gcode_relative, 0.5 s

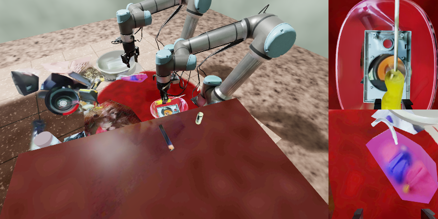R 387 -155 262, 0 0 -100, -93 -36 0, 72. L 356 195 186, 1 0 -100, 33 94 0, 28. Camera 693 720 874, -34 -53 -78, -84 55 0

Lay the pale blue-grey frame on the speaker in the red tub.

T1 G91 G1 X38.0 Y-119.4 Z27.3 A0.1 B0.0 C-15.6 S71.9
T2 G91 G1 X0.3 Y0.9 Z0.8 A0.0 B0.0 C0.0 S0.0
